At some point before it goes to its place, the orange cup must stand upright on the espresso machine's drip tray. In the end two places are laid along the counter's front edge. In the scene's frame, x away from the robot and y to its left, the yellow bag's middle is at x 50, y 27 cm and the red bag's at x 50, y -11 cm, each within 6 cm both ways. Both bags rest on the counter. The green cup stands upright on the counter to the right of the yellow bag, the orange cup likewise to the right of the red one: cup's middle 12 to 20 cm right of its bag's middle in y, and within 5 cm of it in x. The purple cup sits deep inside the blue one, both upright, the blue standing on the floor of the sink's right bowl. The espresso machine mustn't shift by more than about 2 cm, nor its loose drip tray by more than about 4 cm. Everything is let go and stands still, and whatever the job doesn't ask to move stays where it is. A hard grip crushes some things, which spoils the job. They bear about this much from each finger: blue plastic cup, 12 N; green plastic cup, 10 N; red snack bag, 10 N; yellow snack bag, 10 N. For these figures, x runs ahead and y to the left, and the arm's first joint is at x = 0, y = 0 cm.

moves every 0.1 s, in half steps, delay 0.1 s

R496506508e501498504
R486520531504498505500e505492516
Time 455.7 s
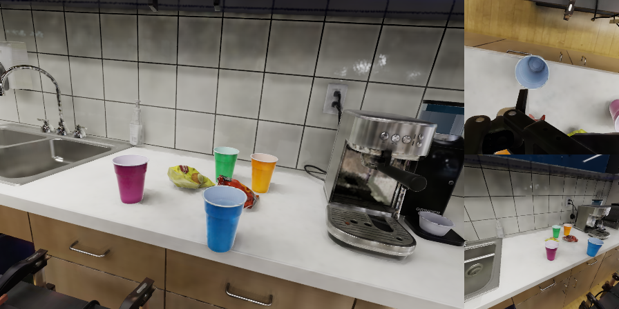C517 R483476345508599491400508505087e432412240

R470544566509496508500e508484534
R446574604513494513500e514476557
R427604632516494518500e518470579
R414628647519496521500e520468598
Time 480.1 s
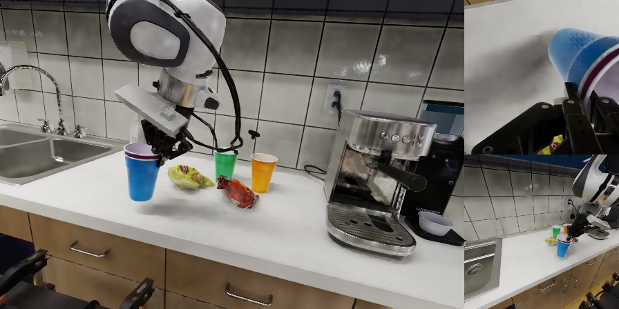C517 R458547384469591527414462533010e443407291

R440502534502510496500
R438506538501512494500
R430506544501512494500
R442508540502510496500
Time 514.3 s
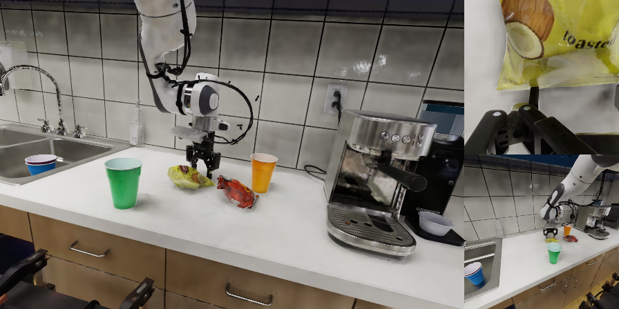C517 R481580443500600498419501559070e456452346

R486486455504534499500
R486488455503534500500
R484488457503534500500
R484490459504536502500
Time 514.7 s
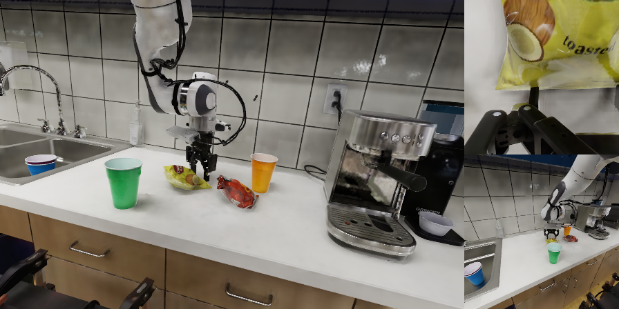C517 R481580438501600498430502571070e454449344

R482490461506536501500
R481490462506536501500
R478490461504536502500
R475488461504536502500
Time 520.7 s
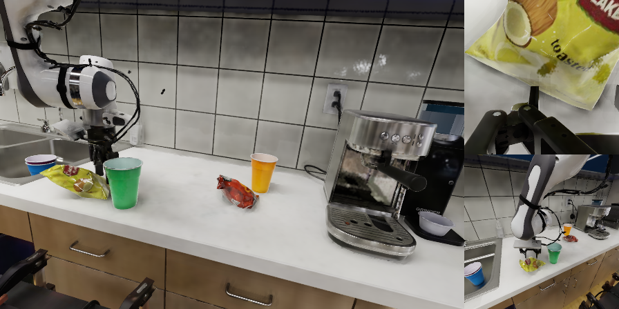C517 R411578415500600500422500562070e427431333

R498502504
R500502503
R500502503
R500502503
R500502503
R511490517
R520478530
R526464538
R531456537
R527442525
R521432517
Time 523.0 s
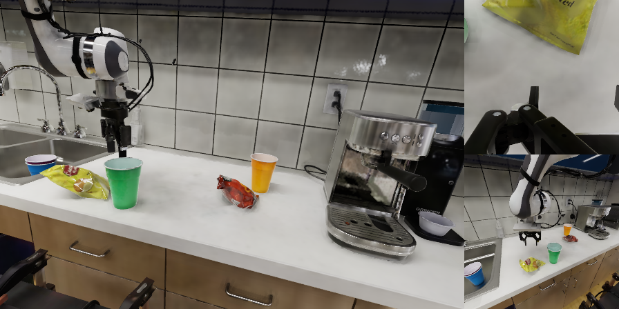C517 R417559423501600500422501563070e430426328

hold
hold
hold
hold
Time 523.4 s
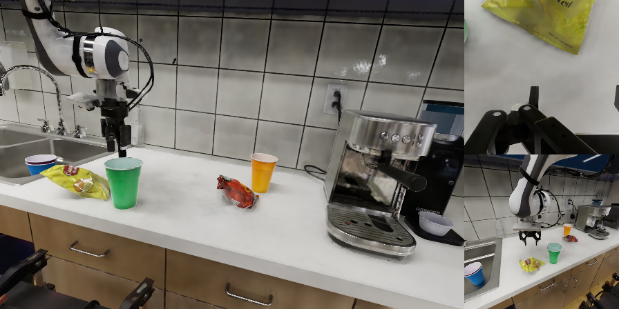C517 R417559423500600499422500563070e431426328

R512500506502498499500e503500500
R550494522506492498500e517500502
R606488542512486493500e534502504
R670478564520478490500e556502505
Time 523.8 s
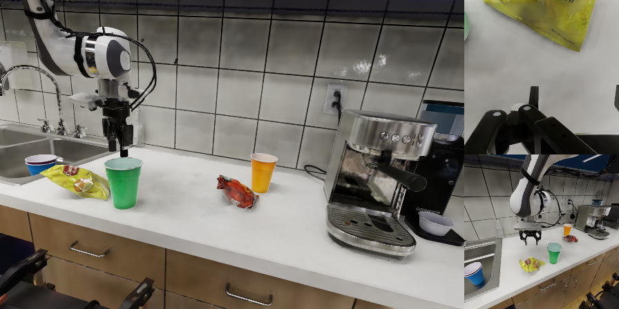C517 R419559424500600500421500561070e432426328

R730472576525472483500e574502504
R772464571529466478500e586504500
R699474549521474481500e562504498
R705472537520470477500e564504494
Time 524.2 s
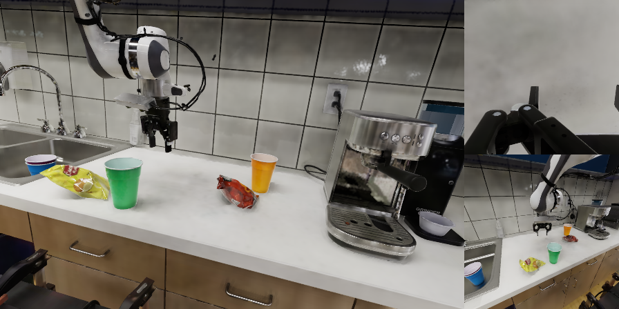C517 R453554433505599510414499551070e442426328

R719466529521464471500e567504492
R750460517522460466500e575506485
R767458499518462464500e581506481
R743460485513466465500e574506478
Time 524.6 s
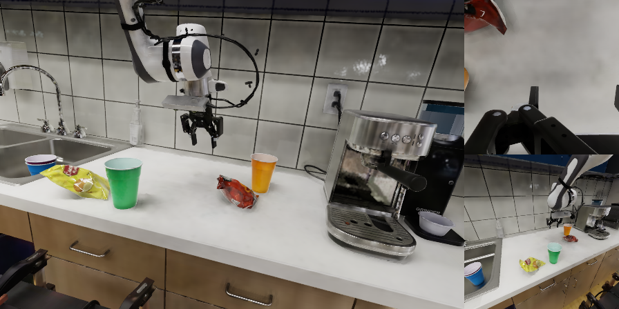C517 R489548436516597520407507537070e453426326

R689468483510470470500e558506483
R616480494507476480500e535506490
R549492508505484486500e517506499
R508500517505488491500
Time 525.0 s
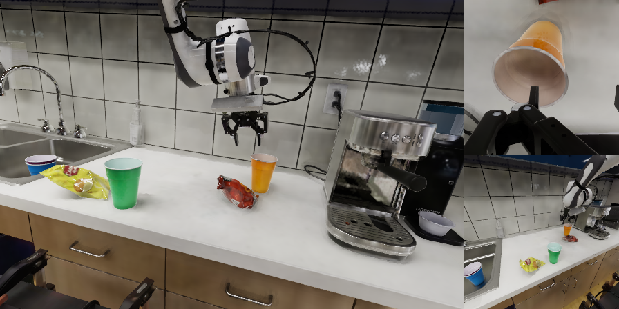C517 R521542430525593525405518527070e462426322

R491504522505492494500
R490506520506494495500
R493506518505494496500
R495506516505494496500
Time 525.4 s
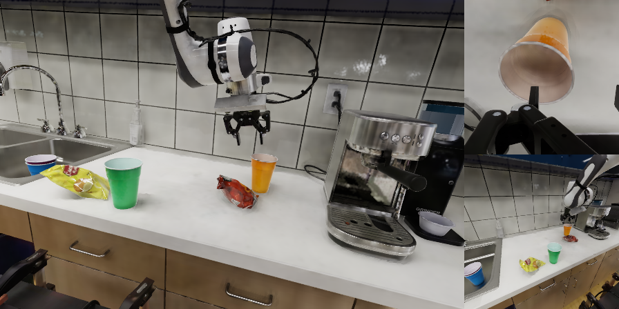C517 R521542431526593526405520524070e463426322

R495508514505496496500
R497506510
R498504504
hold
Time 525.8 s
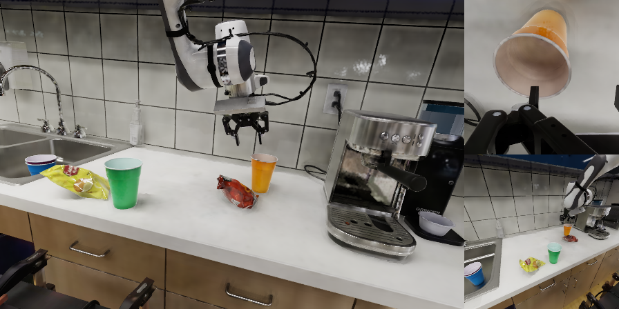C517 R521543433527592529405521522070e463426322

hold
hold
hold
R507522502500502500471
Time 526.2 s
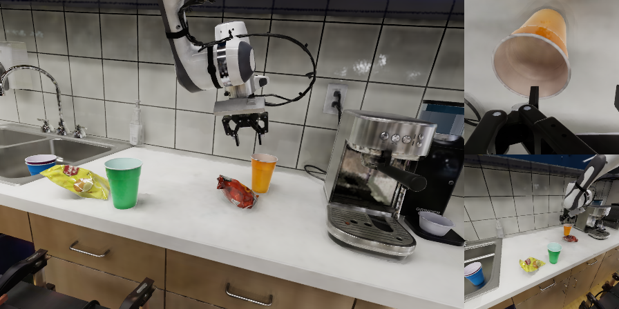C517 R521543433527592529405521522070e463427323

R513540507500500500471
R517554512500500500474
R521556514500500500483
R523550517499500498492
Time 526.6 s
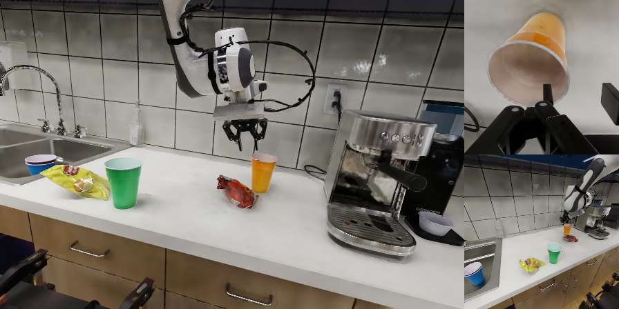C517 R521548433526592529405520523044e464429324

R523540517
R521530517
R519524515
R518520514
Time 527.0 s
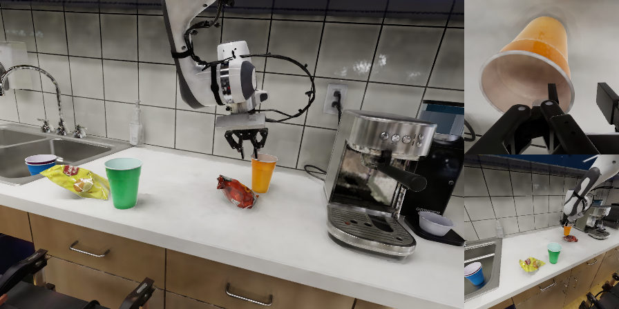C517 R523554434526592528405520522040e466433328

R517520512
R516520511
R516518511
R515514509
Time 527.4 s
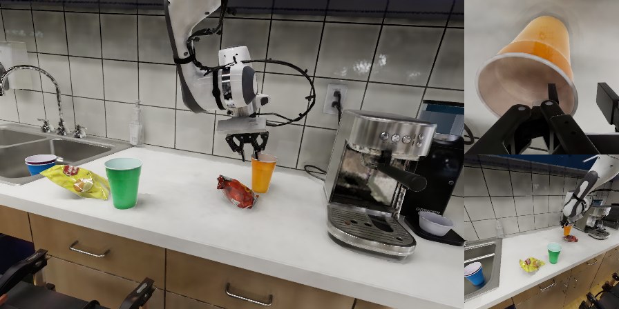C517 R523556435526592528405520522040e467435329

R512508509
R510504507
R509502505
R508502504
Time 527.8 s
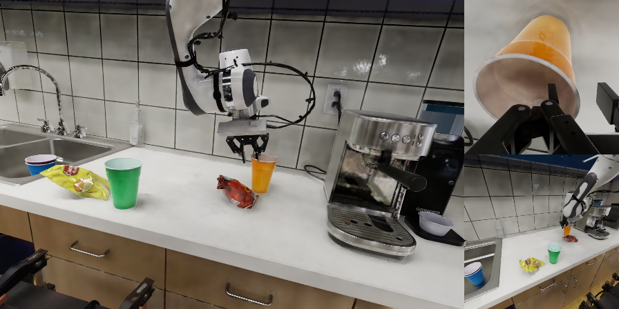C517 R524557436527592528405520522040e468436330

R508504504
R507504502
R505504504
hold
hold
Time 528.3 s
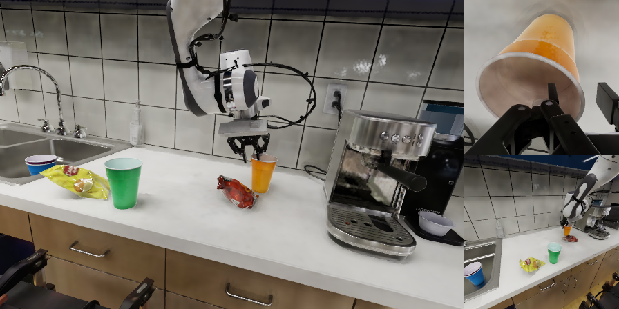C517 R525558436527592528405521523040e468436331

hold
hold
hold
hold
R499498498501500502460
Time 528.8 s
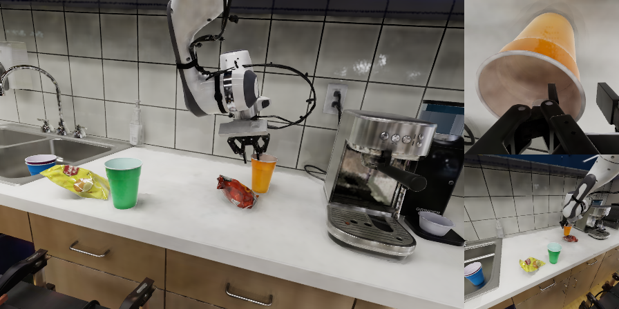C517 R525558437527592528405521523040e468437331

R499498498501500502460
R499498498501500502463
R500498497500500500472
R500496497500500500482
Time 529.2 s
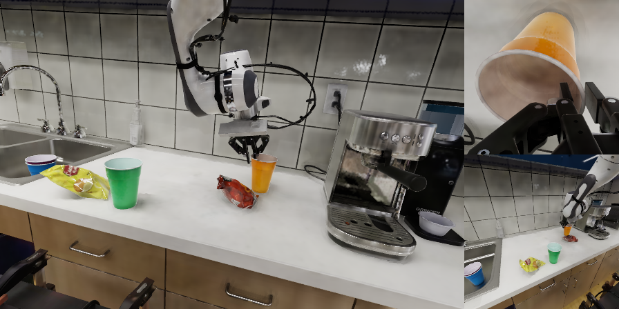C517 R525558437527592529405521523014e468437331

R499496496500500500490
R499476496500500500494
R501458494500500500494
R509440485498500501494
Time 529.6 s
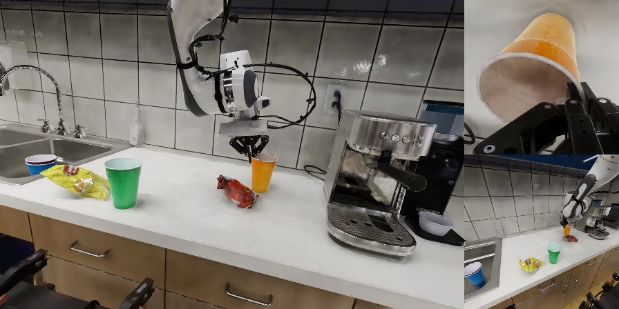C517 R525557437528592529405521523006e468436330

R515430473
R526432452
R533434434495498504494
R536446419494498505494
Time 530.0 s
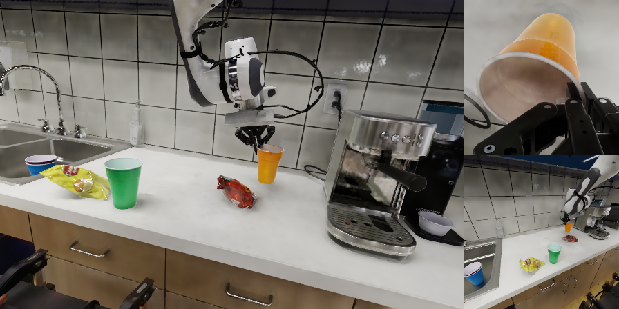C517 R530548436529591531406522524006e468433327

R539456410494498505494
R521470423492498506494
R521482423493496508494
R524490423493496508494
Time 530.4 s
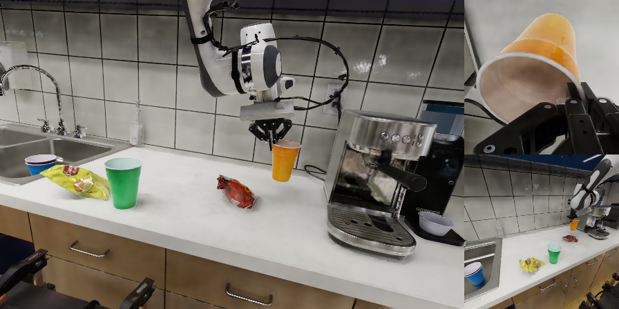C517 R540542427530590530406523525006e470429321

R524494426495496506494
R529494420494496505494
R529492417496496505494
R528490415498496504494
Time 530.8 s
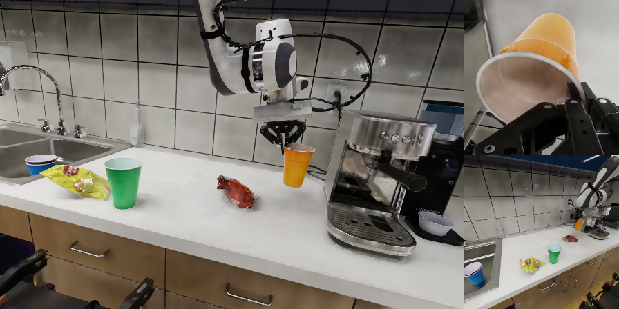C517 R548542417529591528406522525006e473427316

R524490410498494504494
R518490405500494503494
R511490406500494503494
R503488402
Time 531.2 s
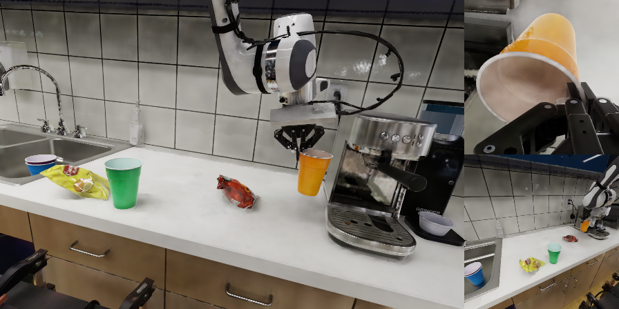C517 R555543405529592527406522525006e476425311

R496488402
R490488409
R486488423
R483486435
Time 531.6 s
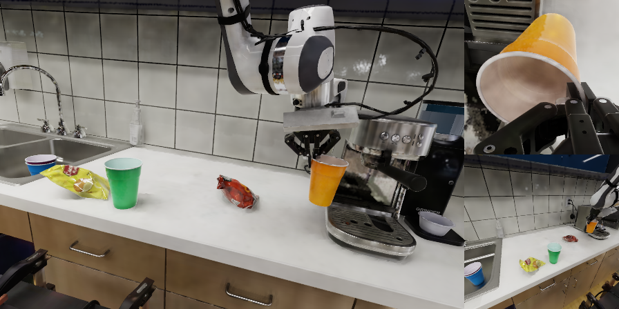C517 R559543392528592527405522524006e476422305

R481486446
R483488455
R482488461
R484488467
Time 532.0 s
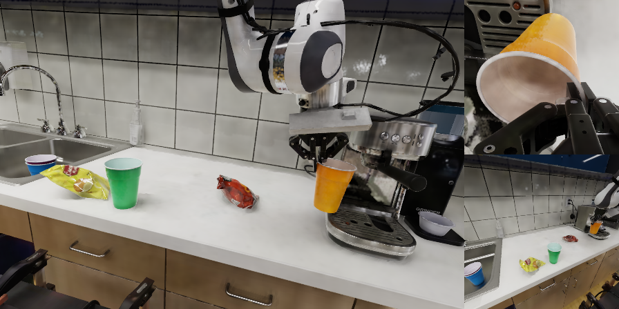C517 R560542385528592527405521524006e475420301

R484488469
R484488472
R485488474
R485488474
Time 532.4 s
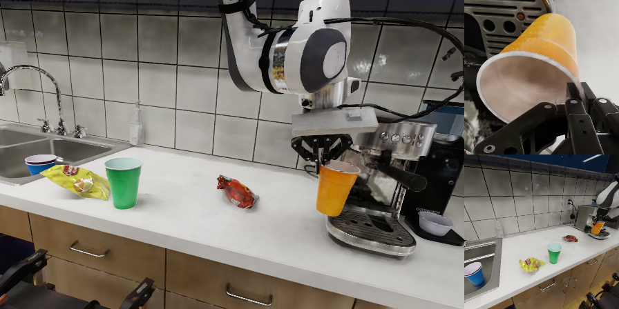C517 R560542382528592527405521524006e475419299

R484488479
R485490484
R484490489
R484490492
